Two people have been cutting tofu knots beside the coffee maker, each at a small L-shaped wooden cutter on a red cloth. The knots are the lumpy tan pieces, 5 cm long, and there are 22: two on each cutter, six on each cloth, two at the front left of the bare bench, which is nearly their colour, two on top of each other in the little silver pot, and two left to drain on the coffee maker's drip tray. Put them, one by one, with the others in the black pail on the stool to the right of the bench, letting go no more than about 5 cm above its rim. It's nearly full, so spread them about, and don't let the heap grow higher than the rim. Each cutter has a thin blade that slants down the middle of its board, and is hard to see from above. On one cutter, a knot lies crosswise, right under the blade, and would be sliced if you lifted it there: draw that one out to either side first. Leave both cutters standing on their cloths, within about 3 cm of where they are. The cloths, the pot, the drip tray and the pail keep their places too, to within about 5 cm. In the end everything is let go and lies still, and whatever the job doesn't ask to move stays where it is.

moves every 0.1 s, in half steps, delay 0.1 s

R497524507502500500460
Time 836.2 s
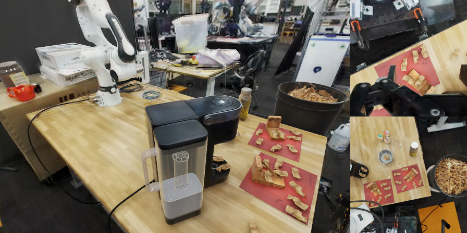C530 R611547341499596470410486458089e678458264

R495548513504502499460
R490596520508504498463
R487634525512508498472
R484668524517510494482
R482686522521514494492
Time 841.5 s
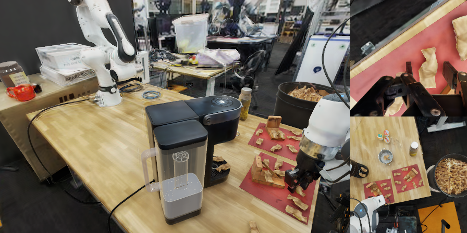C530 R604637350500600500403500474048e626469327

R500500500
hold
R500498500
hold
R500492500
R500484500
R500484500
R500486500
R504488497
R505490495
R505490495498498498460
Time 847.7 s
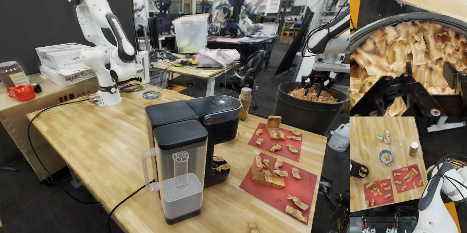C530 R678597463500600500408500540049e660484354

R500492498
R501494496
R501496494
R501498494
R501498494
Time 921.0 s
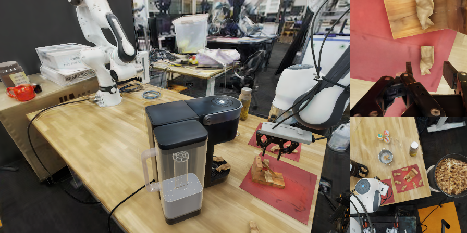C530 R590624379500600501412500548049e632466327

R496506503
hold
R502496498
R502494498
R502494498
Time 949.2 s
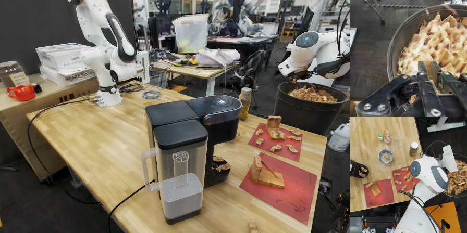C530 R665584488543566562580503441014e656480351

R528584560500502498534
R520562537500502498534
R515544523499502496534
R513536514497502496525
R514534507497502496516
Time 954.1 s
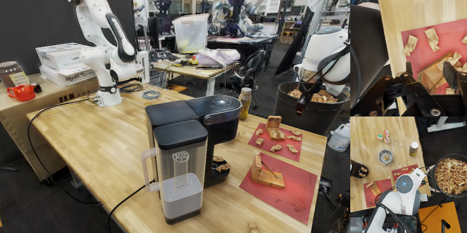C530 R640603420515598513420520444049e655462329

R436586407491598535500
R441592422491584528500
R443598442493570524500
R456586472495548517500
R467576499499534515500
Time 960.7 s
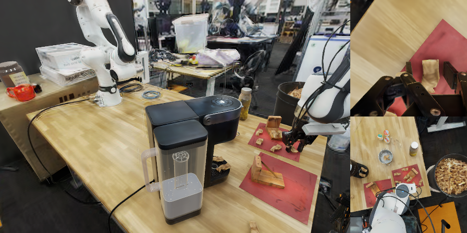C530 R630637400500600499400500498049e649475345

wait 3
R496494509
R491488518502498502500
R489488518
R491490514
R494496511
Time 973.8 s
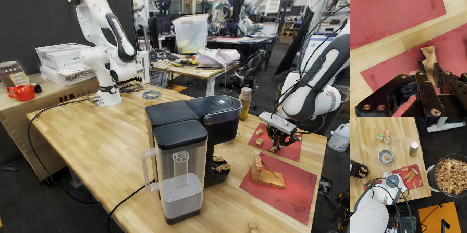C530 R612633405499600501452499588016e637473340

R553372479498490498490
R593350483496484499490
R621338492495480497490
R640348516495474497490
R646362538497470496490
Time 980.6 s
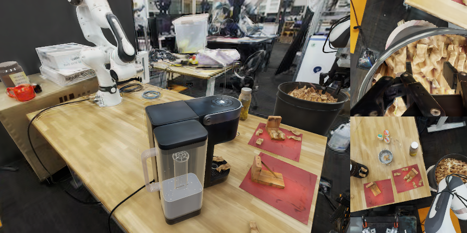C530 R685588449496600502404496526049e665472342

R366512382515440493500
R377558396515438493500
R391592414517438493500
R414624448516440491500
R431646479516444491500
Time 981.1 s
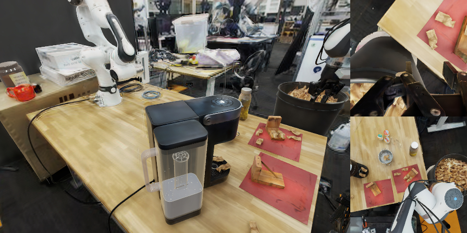C530 R660597430495600509401496489049e659464332

R451648508513452491500
R465646530511462492500
R480622541509472494500
R489598545507480494500
R495562546507486496500
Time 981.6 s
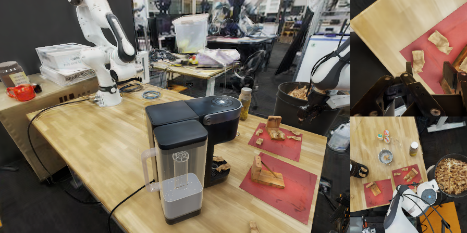C530 R651621427496599512405500467049e657470341

R499534545505492497500
R502518542505494497500
R504510538505494497500
R503510536505494497500
R504510532504496497500
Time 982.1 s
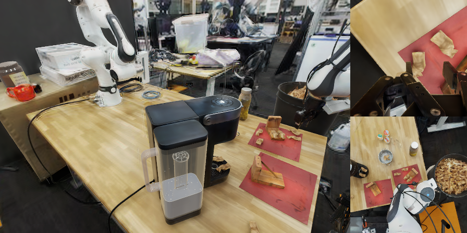C530 R651623429496599514406501466049e657474345

R504512528
R504512520
R504510511
R505506505
R504500499
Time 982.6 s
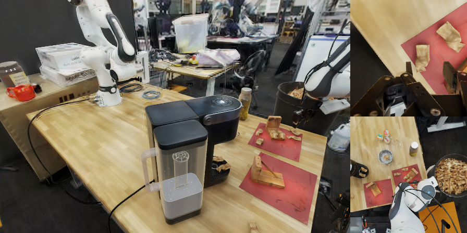C530 R651625433496599515407502464049e657476347

R502496498
R499494496
R499494496
R499494496
R497494496
R499494496
R499494496
R499494496
R499494496
R499496496
R499496494
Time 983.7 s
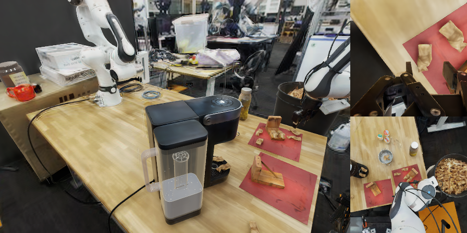C530 R651625433496599515407502464049e657476348

R501498494
R500500492
R500500492
R499500494
hold
hold
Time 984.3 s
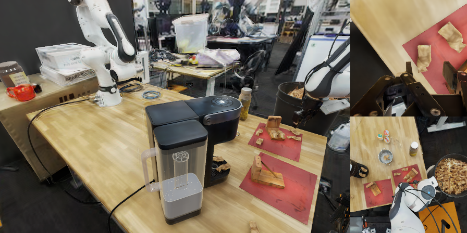C530 R651624433497599515407502465049e657476348

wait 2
R498526500
R495550503
R495564505
R495574513
R495562517
R497546523
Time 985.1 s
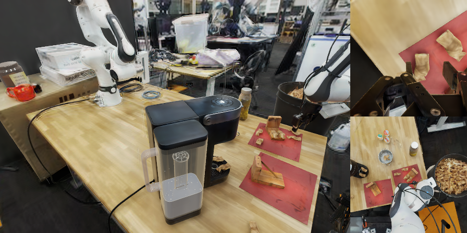C530 R651630430497599513407502465049e657478349

R497530527
R497520527
R499518527
R498518521
R499516515502498500460
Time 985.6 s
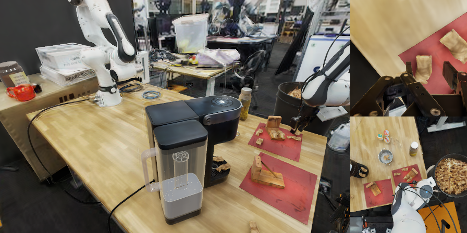C530 R651633433497599514406502465049e657481352

R499512506500498500460
R500504502500498500460
R500498500500498500465
R500494498500498500474
R501494496500498500483
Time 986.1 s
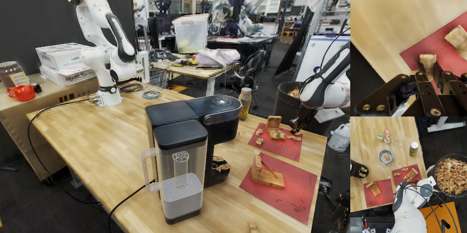C530 R650635434497599515407502465016e657483353

R501494496500498500484
R501494496500500500484
R501494496500500500484
R501494496
R501494496
R501494496
R501494496
R502472491
R502450487
R503408483498508500490
R504372479496516501490
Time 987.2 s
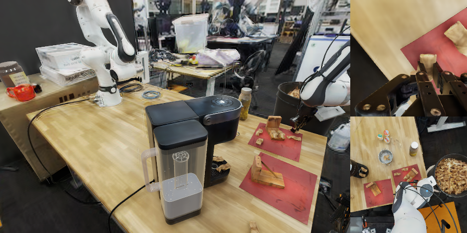C530 R650630435497599517407503464016e656479350

R502340487494530501490
R495318497492540502490
R490314520492548502490
R488320539493554504490
R500350571493556504490
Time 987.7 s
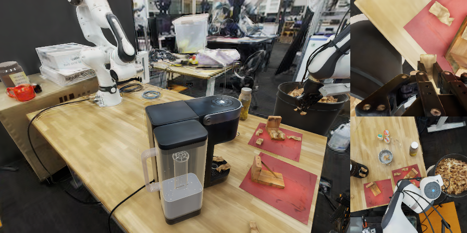C530 R650599439499599516401501486016e655467337

R516380599492556502490
R538426629492556500490
R554464654492556500490
R559518668492552500490
R553562673492548500490
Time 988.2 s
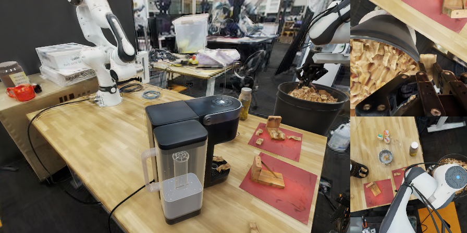C530 R657578457502599515402499519016e654469338

R538600658494540499490
R522620640494534501490
R508612611495526503490
R499594586495518503490
R495560558495512503532
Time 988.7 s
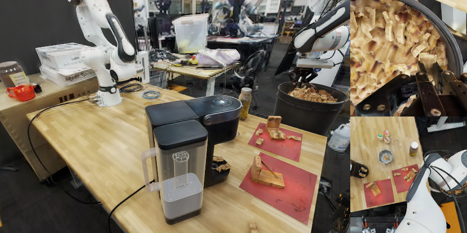C530 R664595479507599514407501538016e654486356

R491534537495508505532
R490516522495506505532
R490510512495506505523
R489512508495506505514
R489516504495504505505
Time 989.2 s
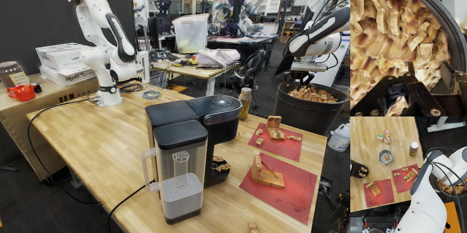C530 R664596482506599513408501539048e654493360

R491518506
R495514507
R499508506
hold
R500496500
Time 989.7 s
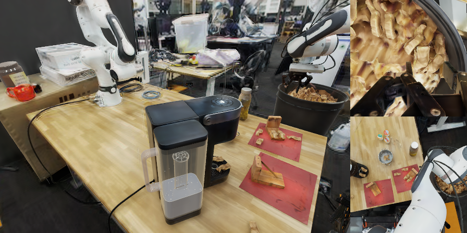C530 R663599483505599511408500540048e654495361

R500494498
R499494496
R501496496
R501496494
R501498494
R499498494
R499498494
R499498494
R499498494
R499498494
R499498494
R499498494
R499498494
R499498494
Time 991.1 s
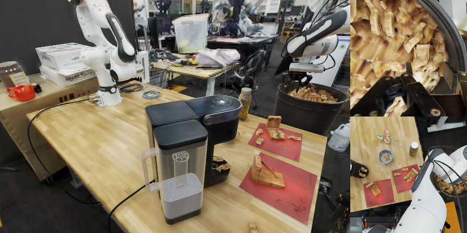C530 R663598483505599511409500540048e654496361

hold
hold
hold
hold
hold
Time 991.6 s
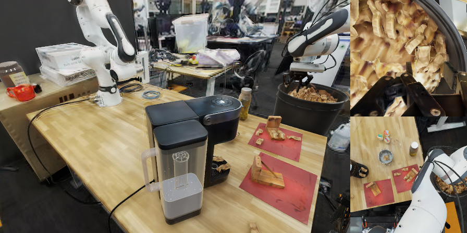C530 R663598482505599511409500540048e654493360

R498502502
R499500504
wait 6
R495484487500494498500
R488466470500488498500
R473446428497466496500
R461430389495448495500
R451434347493424493500
R443446318491408494500
R444484305491396494500
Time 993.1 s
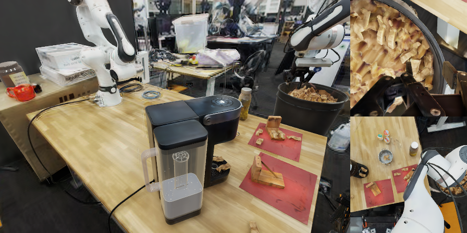C530 R655588468503600508400502509048e653481351

R450518304491388494500
R463562318491386496500
R475592336493384495500
R487620358495386497500
R493638377496390499500
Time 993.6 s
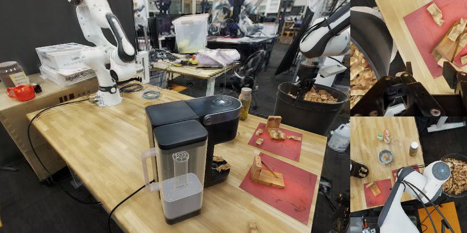C530 R645599436501600501419501442048e654468338

R499636402498406500500
R499632427498424502500
R502608461500446502500
R503588485502464502500
R503556505504478501500
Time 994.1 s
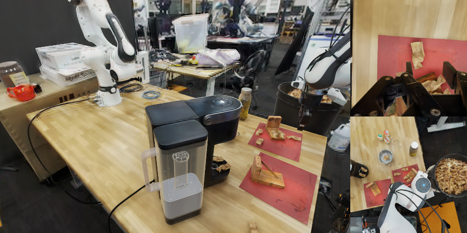C530 R643621419500600498453498412048e655470341

R503530516504488501500
R504514520504494501500
R506504521506496501500
R507504523506496501500
R506504521
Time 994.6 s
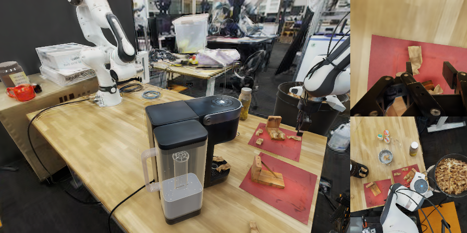C530 R643624419500600498457498410048e656472344

R507506517
R504506511
R500506508
R497504507
R497502507
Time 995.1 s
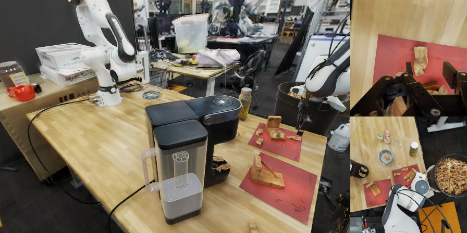C530 R644625420499600500458500409048e656473344

R499500504
hold
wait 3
R502524500498502498500
R502550500
R500562502
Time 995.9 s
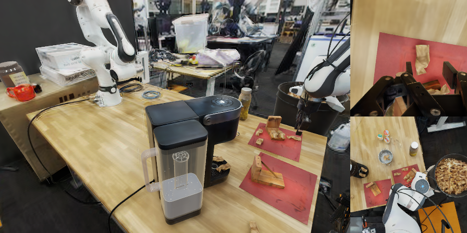C530 R644626421499600500458499409048e656475346

R501568504
R503550505
R504530507
R504512509
R504500507
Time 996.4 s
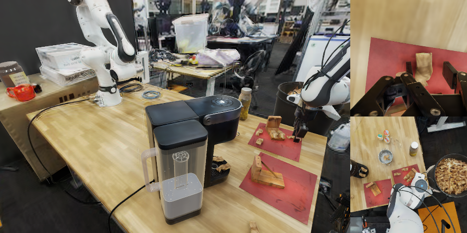C530 R644635420499600499459498409048e656480351

R503496505
R503498504
R502498502502504498460
R500498500502504498460
R498498498500502498460
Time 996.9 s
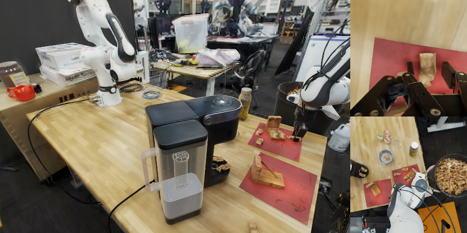C530 R644635421500600499458499409035e656480351

R498498498500502500465
R500498498500500500474
R502498498500500500484
R502498498500500500484
R502498498500500500484
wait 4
R502474500
R504450501500504500490
R520408510505516503490
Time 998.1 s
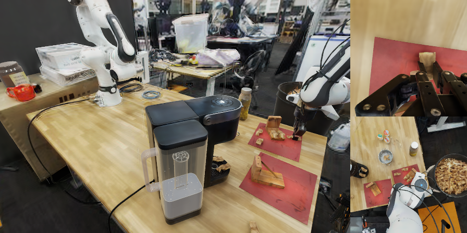C530 R644634422500600500457500410016e656478349

R536372515505528505490
R555340518508544509490
R565322519509558513490
R567320529512570518490
R564326536513580522490
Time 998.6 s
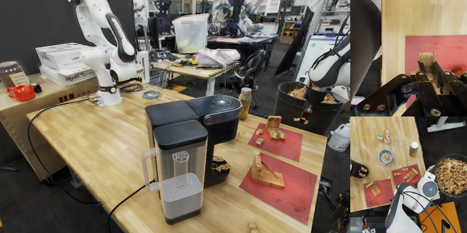C530 R654609432498599510434506425016e659469339

R563348559514586528490
R563368579513592532490
R560400612512594538490
R557428639511596543490
R553464663510594547490
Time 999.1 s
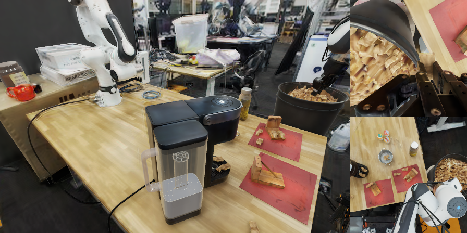C530 R668582448491596527403499474016e662463331

R551494681508592549490
R551524692506586552490
R553544700506582552490
R555560703506574552490
R558568705506568550490
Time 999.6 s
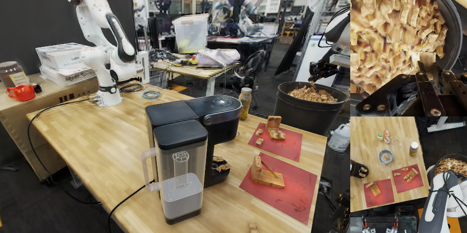C530 R679580477485590541408472528016e667475345

R552576685505554544490
R546582666504542538490
R532578628502528530490
R522570598503518524490
R509550565502510518532
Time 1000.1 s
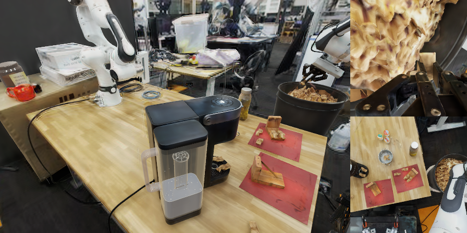C530 R688592501482586548426456551016e672497361

R501528543501504514532
R495514526500500512532
R493506516500498510523
R494506509500498510514
R493510506498498511505
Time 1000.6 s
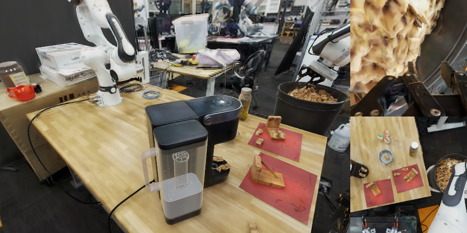C530 R689594506481585550428453552049e673505365

R497512505500498508500
R499510504
R498506502
hold
R496498501
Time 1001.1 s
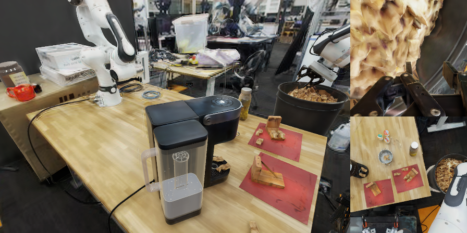C530 R689596507478584549430451552049e674508365

R496496499
R500496498
R499498496
R501498496
R499498496
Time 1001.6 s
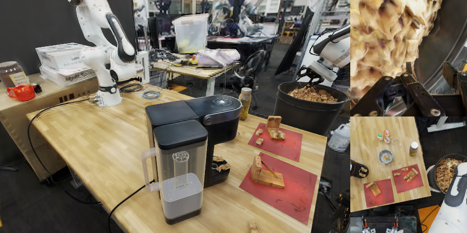C530 R688596507477584550430451551049e674508365

R499498496
R499498496
R499498496
R499498496
R499498496
R499498496
R499498496
R499498496
R499500496
R499500496
R499500496
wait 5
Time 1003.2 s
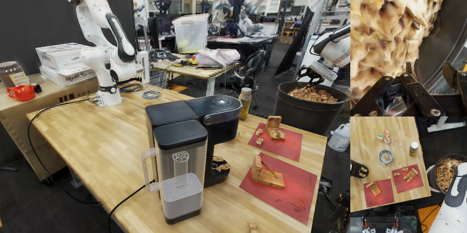C530 R688596506477584549430451551049e674507365

hold
hold
R493488483498502498500
R485474466
R460456433495502497500
R436442405493502495500
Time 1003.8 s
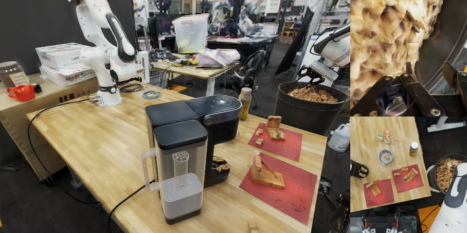C530 R687594504477584548430451552049e672501362

R406438376488502492500
R387440356484502491500
R380452343480504490500
R382462338477506486500
R386480339476508484500
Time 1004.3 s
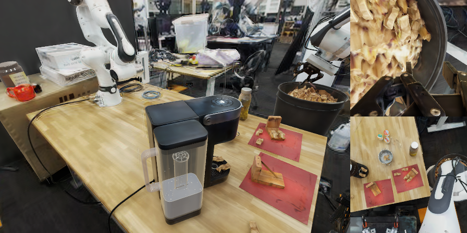C530 R665585483478589540427458554049e662481351

R385494346476508484500
R385512356476508484500
R385524366478508482500
R387536376478506482500
R387546384478506484500
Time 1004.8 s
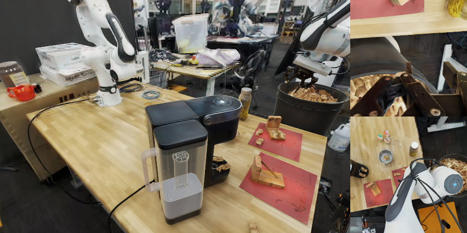C530 R640588455486596524425474561049e651468338

R389556394480506484500
R392562399480506484500
R395570405482506483500
R394574411483506485500
R397584417485506485500
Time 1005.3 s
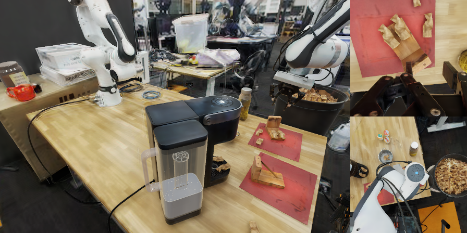C530 R617601431493599509424489564049e641467333

R399596425485506487500
R413604444489504488500
R425610462492504489500
R449596492498504490500
R466584513501504494500
